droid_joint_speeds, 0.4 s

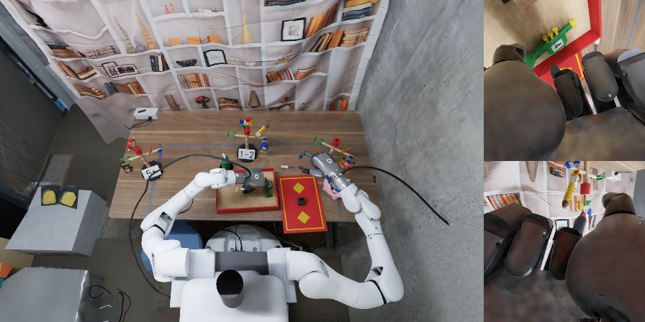R joints -98 -62 33 -110 -4 34 0, 462 -277 327, 39 65 -65, -86 0 -51, 32, tips -38 -144 234, -36 -183 233, -9 -140 134, 11 -142 126, 27 -153 114. L joints 24 34 48 -110 58 -34 -34, 429 -91 130, 19 -6 -98, 42 -90 14, 42, tips -43 144 229, -42 194 229, -13 148 138, 9 151 137, 24 157 120. Camera -110 -33 1416, 47 2 -88, 0 -100 -2

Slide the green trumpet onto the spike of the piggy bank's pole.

[0.01, -0.01, -0.02, 0.01, 0.00, 0.01, -0.01, 0.64, 0.000, 0.000, 0.000, 0.000, 0.000, 0.000, 0.000, 0.000, 0.000, 0.000, 0.000, 0.000, 0.000, 0.000, 0.000, -0.19, -0.28, 0.24, 0.23, 0.14, -0.05, -0.12, 0.52, 0.000, 0.000, 0.000, 0.000, 0.000, 0.000, 0.000, 0.000, 0.000, 0.000, 0.000, 0.000, 0.000, 0.000, 0.000]
